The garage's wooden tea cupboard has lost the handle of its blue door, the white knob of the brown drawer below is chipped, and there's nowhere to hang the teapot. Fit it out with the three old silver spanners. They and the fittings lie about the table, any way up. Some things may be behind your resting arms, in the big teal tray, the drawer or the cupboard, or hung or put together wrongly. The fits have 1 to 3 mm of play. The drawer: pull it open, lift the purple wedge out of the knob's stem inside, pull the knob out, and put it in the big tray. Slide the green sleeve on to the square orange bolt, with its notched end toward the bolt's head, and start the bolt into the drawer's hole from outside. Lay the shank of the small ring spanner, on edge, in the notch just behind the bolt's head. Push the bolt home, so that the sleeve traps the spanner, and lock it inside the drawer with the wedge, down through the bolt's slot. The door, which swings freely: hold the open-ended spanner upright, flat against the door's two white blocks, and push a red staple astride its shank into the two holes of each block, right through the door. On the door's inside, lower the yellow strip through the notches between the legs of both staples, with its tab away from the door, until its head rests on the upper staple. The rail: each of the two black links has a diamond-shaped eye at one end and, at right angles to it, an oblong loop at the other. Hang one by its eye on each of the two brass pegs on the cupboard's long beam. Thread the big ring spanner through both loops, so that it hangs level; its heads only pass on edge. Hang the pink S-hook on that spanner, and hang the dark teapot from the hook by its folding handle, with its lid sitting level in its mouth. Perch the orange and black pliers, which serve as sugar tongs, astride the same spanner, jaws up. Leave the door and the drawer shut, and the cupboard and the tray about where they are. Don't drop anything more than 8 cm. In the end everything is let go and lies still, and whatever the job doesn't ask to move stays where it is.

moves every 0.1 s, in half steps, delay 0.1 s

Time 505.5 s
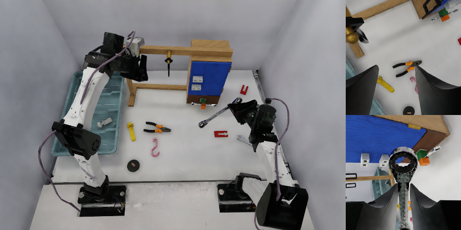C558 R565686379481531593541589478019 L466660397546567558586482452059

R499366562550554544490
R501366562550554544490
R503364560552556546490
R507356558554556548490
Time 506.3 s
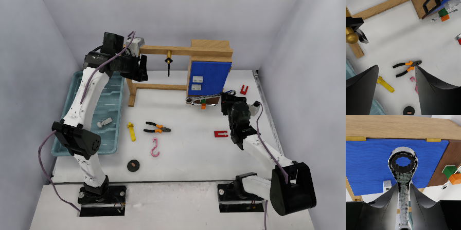C558 R559682390510520597513597479019 L466660397546567558586482452059

R515362513545510518490
R503368524545514520490
R496372536545516524490
R492372538547516524490
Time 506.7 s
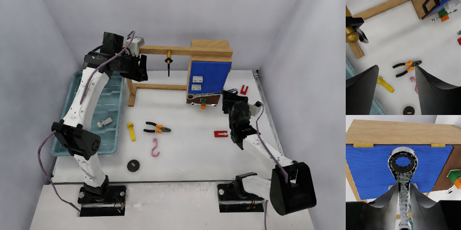C558 R560680392514518597510598481019 L466659397546567558586482452059

R494376536545514522490
R501376530545512520490 L502504500
R503374528545510520490
R501376526545508518490
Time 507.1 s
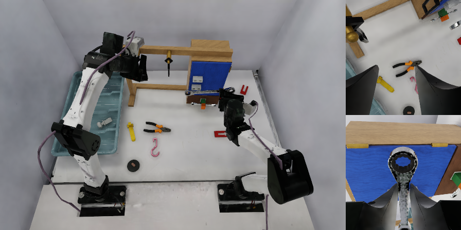C558 R557682395517517597508598481019 L466659396546567558586482452059

R497378526545506518490
R495380526543504516490
R495380526543504516490
R499376522543504516490
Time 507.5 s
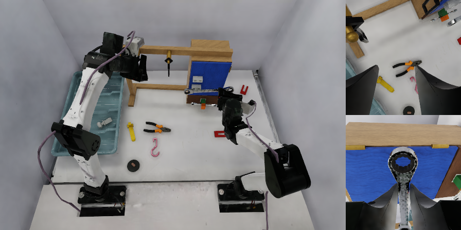C558 R557684398518516597507598482019 L466659396546567558586482452059

R499372518543504516490
R501372514543504516490
R501372514541504516490
R501374514541504516490
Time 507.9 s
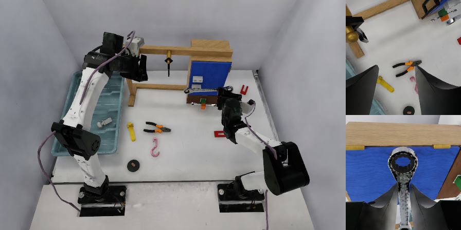C558 R556683398518515597507598483019 L466659396546567558586482452059

R503376512539504516490
R503378512539504516490
R503378512539504516490
R503378512539504516490
R503378512539504516490
R503378512539504516490
R502384510537504514490
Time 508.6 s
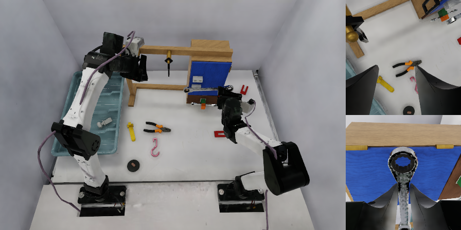C558 R556681399518513597506599485019 L466659396546567558586482452059

R502404506533504513490
R502434500522502509490
R502458496516502505490
R500466496512500503490
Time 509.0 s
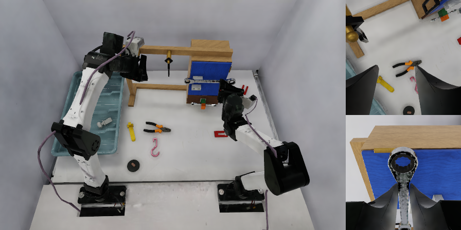C558 R557672401520504598502600495019 L466659396546567558586482452059

R500466496512500503490
R500466496512500503490
R500466496512500503490
R500466496512500503490
R500466496512498503490
R498468496512498503490
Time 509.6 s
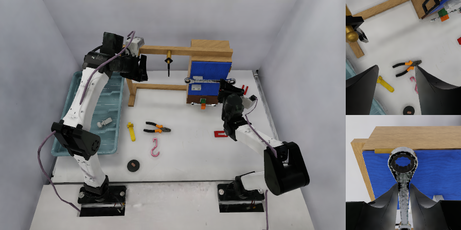C558 R557672401520504598501600496019 L466659396546567558586482452059

R498468496510498504490
R500472496510498504490
R498474496508498502490
R498474496508498502490
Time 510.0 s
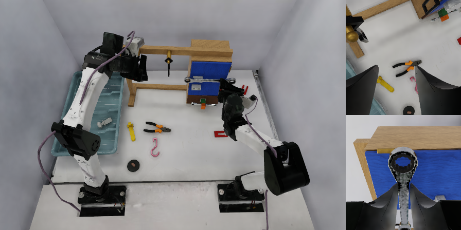C558 R557671401520503598501600497019 L466659396546567558586482452059

R500474496508498502490
R498476496508498502490
R498474496508498502490
R498474496508498502490
R500474496508498502490
R487476513508498504490 L498486508504498502500
R473476531508498504490 L497472514510498504500
R464478544508498504490 L495460520516498505500
R462490548506498504490 L493456520518498505500
R474500535 L493466516514498505500
R479498523 L495480512510500506500
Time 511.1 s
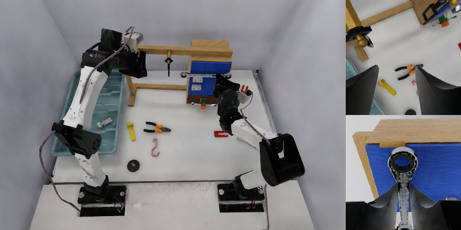C558 R551669407519501598500600499019 L465654399545563563587485453059

R479492517506502502490 L496492508506500506500
R479488513506502504490 L496500504
R480488511506500504490 L496500504
R484492507 L498500504
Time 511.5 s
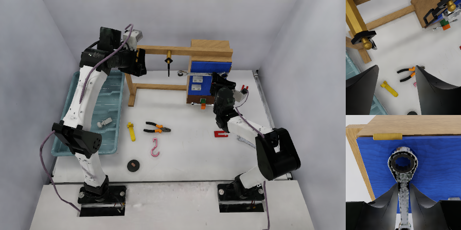C558 R548669409519501598500600499019 L465653399544562565587487453059

R486494507 L498500504
R484494505
R480496505
R484496505
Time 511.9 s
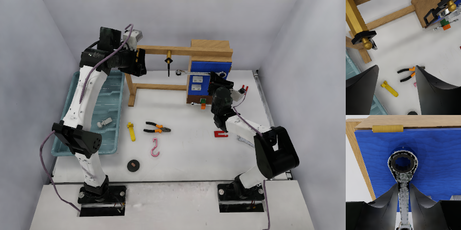C558 R546669409519500598499600500019 L465653399544562565587488453059

R492496504
R498496506
R500496506
R500496504
